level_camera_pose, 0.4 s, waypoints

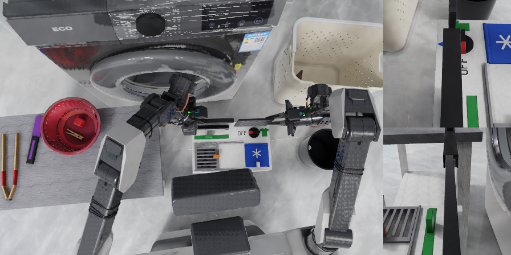R 265 994 196, -86 50 -2, -2 -1 100, 6. L 28 943 190, 51 86 2, 3 0 -100, 9. Camera 1400, 0 99 17, 100 0 0
R566748299414550498498499600006 L507736298551586502503500400009

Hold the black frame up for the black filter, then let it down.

R566749299414550499498499600000 L507732297550587502503500400000
